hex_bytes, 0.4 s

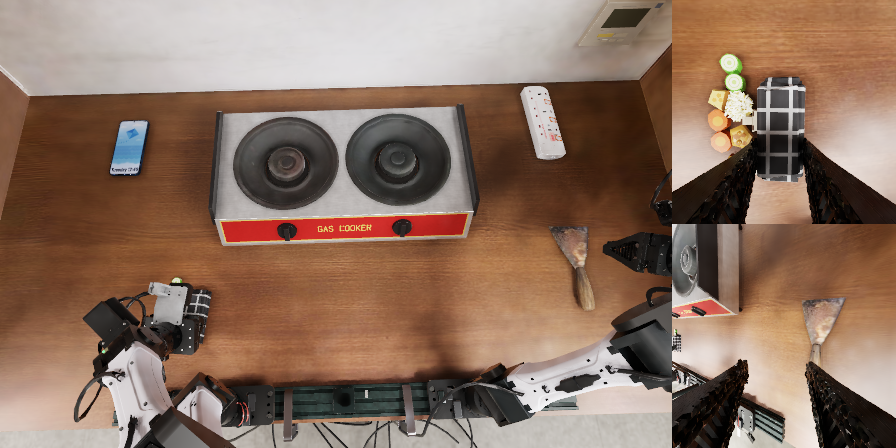R 519 736 232, -45 81 38, 88 47 3, 54. L -307 866 119, 10 91 40, 99 -8 -8, 45. Camera 899, -1 93 36, 100 1 0

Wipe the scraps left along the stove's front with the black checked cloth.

8008008008008008006C180C82C8077CC8107F0FFF
